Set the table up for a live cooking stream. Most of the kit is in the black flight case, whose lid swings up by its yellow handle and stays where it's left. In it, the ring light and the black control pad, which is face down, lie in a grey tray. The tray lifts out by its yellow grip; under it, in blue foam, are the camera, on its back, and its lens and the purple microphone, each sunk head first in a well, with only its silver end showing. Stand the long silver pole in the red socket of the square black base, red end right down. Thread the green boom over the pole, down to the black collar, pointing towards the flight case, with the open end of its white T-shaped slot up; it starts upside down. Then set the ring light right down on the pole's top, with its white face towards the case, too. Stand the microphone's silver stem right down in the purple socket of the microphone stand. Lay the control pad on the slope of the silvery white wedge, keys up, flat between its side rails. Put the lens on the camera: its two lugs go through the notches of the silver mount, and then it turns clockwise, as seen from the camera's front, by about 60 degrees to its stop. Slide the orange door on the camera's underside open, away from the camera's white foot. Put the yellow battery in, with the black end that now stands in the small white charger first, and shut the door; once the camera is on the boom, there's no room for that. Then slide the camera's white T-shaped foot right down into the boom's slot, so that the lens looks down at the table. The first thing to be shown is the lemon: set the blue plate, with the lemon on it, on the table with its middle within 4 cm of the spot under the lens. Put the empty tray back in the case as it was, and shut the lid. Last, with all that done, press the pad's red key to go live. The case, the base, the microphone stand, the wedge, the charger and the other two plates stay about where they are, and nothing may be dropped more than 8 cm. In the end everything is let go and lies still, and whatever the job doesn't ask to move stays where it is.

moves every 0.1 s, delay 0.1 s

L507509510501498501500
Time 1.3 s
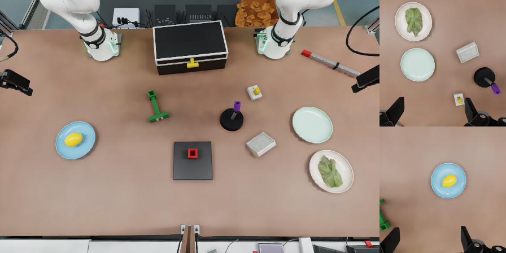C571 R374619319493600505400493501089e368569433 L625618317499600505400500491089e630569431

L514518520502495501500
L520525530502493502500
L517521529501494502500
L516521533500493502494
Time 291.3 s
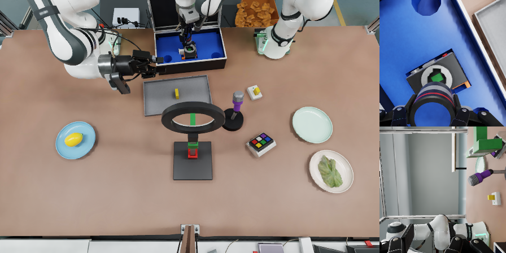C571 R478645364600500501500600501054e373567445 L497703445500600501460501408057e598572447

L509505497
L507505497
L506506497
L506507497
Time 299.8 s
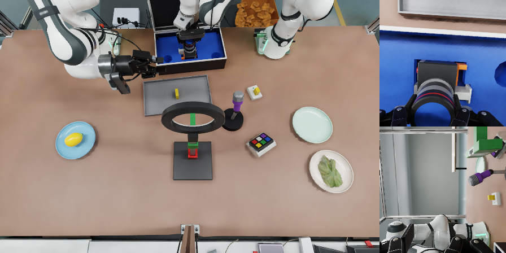C571 R478645364600500501500600500054e373567445 L500711444498600501401498489057e596573445

L502501500501513498490
L501501500501509498490
L501501500501507498490
L501501500501507498490
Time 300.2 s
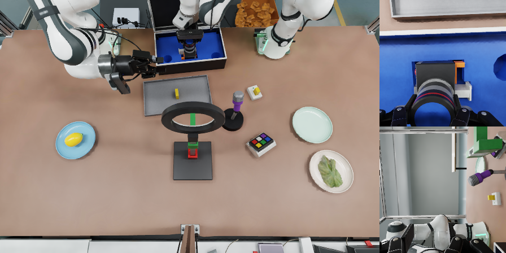C571 R478645364600500501500600500054e373567445 L500712444498600501400498495057e596573445

R496504514500500500513 L501497500501505498490
R491509527501500500513 L501492500501504498490
R488510535501500500512 L501489500501503498490
R485510543501500500512 L501481500501503498490
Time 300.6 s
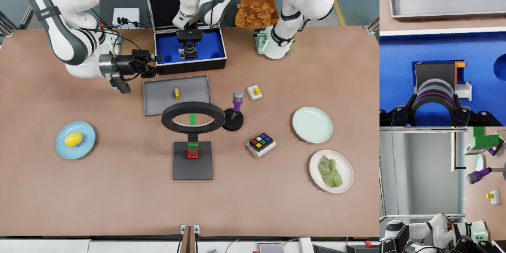C571 R478647367600500501500600501067e373566446 L500712444498600501400498495057e596573445

R483508547501500500512 L501472500501503498490
R484505544501500500511 L501467500501503498490
R490504541501500499510 L501453500
R496503539501500499510 L501440500
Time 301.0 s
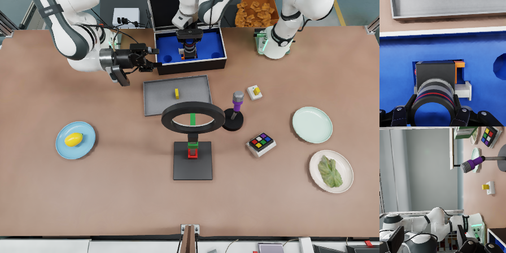C571 R474652378600501502499600503079e371566452 L500710444500600501400500496057e596573446

R500502533501500499509 L501438500
R515500524 L502434499501502502490
R529498516 L506435499501501504490
R533497510 L509443499501502503490
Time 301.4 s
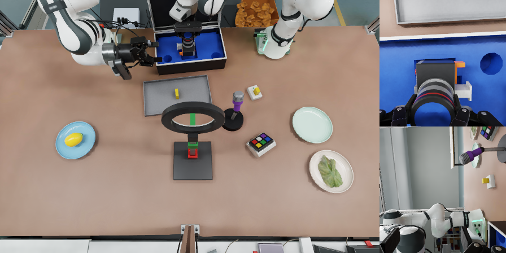C571 R476653387600499501501600504089e370566456 L497697443497600501400497496057e602570449

R525500506 L510447495501502508490
R516501500 L512451492501502513490
R508502495 L513454489500502518490
R506503494 L514454485499501521490
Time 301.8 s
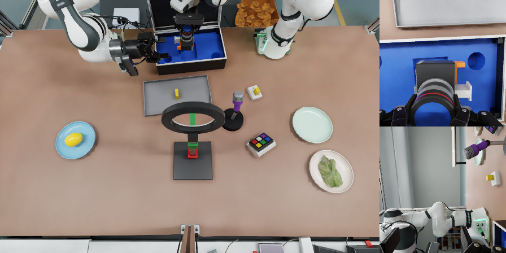C571 R481652390600498502502600503089e370566457 L496688442489599502401489496057e610568453

R505504494 L515454483498501523490
R505503496 L515454483498501523490
R505502497 L514455484498501523490
R503502499 L512455487498501523490
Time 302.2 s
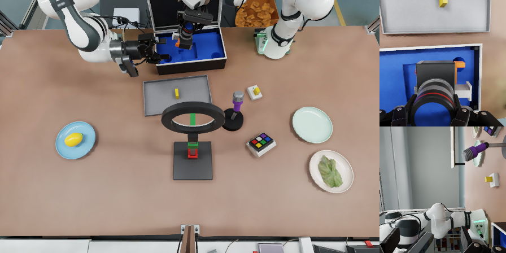C571 R482653389600500502500600503089e371566456 L497678435465594502406465496057e623566459

L511457489498502523490
L509458490498502523490
L509460491498502522490
R499498500 L508461491499502521490
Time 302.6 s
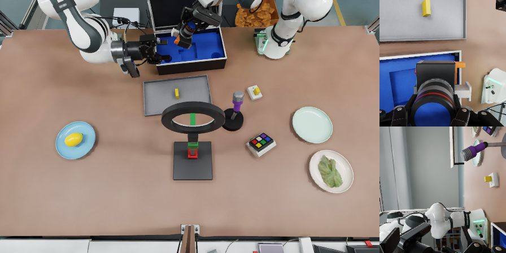C571 R483653389600500502500600504089e371566455 L498671430446584500416446496057e632566460

R499498500 L507459487499502523490
R499498500 L506456484499502527490e537504461
L506458479499503529490
L506463482500504526490e528506459
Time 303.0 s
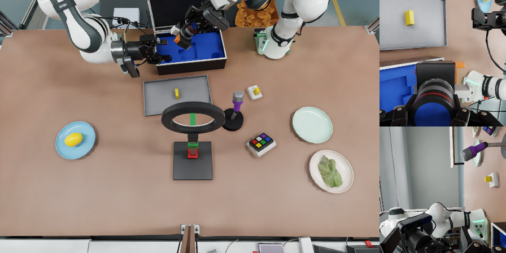C571 R483653388600500502500600504089e371566455 L499665423430572497429430497057e637566454

L502463486500504525490e524505475
L498462480500504528490e523504492
L494458474500503532490
L489455466499504537490
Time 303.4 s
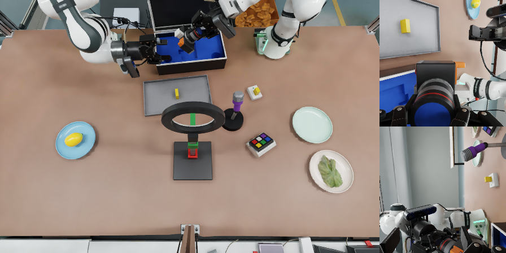C571 R483653388600500502500600504089e371566455 L503666418425566498435424497057e639566449

L487450454498503541490
L487449443496501542490
L492454440495499539490
L494460447496499534490
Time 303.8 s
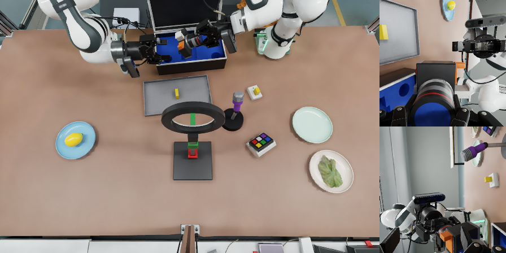C571 R483653388600500502500600504089e371566455 L503663404408538501462408498057e639566448

L492463456496500530490
L490463462496500526490
L489464474496499520490
L489462478495499518490
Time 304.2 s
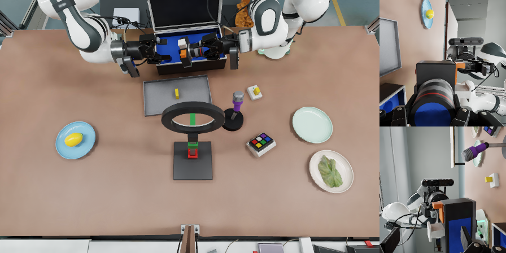C571 R483653388600500502500600503089e371566455 L504664393403523500477403498057e635566446

R499501501 L489459479495500518490
R499501501 L489455477495500519490
R499501501 L491457476495499518490
R499501501 L492459478495499516490
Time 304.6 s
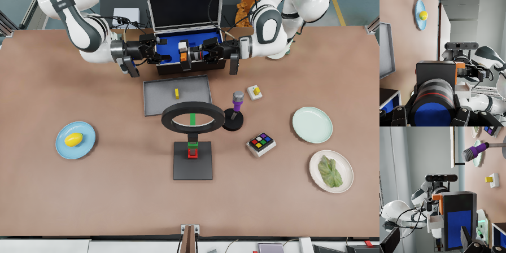C571 R483653388600500502500600503089e371566455 L504664389401516500484401498057e630566444

R499501501 L492459481494499515490
L492458482494500515490
L492458482494500516490
L493458482495500516490
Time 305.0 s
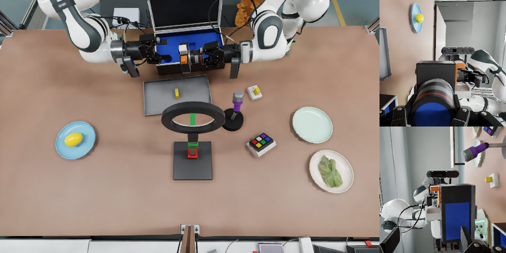C571 R483653388600500502500600503089e371566455 L504663385401511500489401498057e626566442

L493460486495500514490
L493460489495500512490
L493459492495500512490
L493457493495500512490
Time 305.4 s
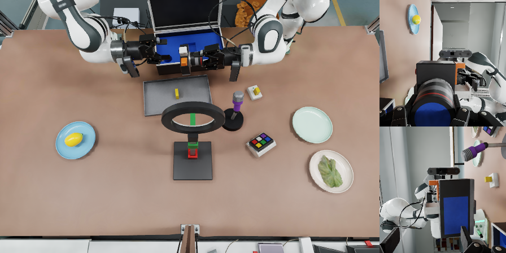C571 R483653388600500502500600504089e371566455 L504664383400509500491400498057e623567441

L493457493495500512490
L493458493495500512490
L495463494495499510490
L497473497497499507490
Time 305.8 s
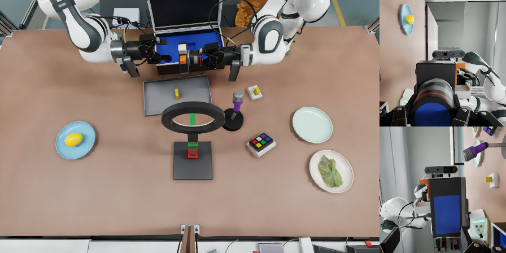C571 R483653389600500502500600503089e371566456 L502658382400503500497400501057e624567441

L499482501499499505490
L500490503500499503490
L501496503
L502501503
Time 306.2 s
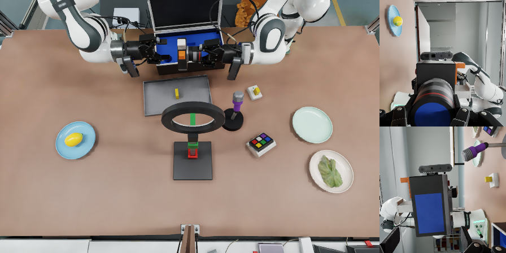C571 R483653389600500502500600503089e371566456 L501652381400498500502400503057e625566442

L503503502
L503503501
L502502500
hold
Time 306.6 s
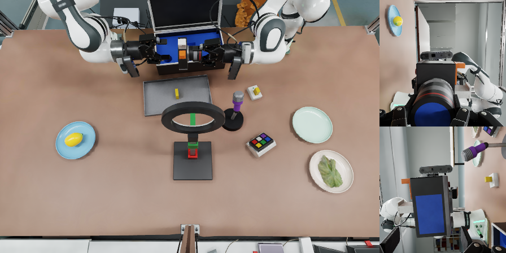C571 R483653389600500502500600503089e371566456 L502653382400498499502400503057e625566442

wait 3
R510500501499500499500
R521500502498500499500
R527500502497501498500
R531502501496500499500
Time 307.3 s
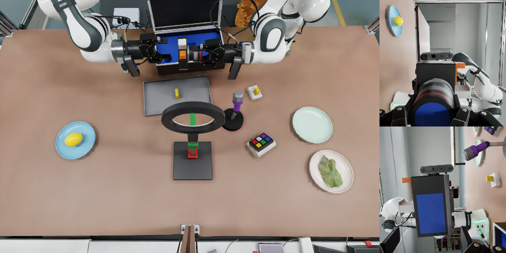C571 R484652389600499501501600504089e371566456 L502653382400498499502400503057e626566442

R528505498496500500500
R525507494
R522508492
R521508492
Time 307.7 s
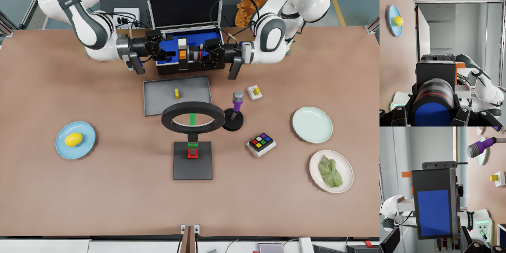C571 R490651391600498502502600502089e372566455 L502653382400498499502400503057e626566442

R522509492
R522508493
R523508493
R522508492
